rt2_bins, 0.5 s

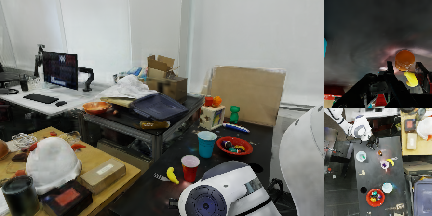R 547 213 60, 48 -49 -73, 71 71 -1, 37. Camera 240 606 588, 71 -61 -35, -65 -76 1

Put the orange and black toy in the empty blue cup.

0 129 128 129 128 128 127 149
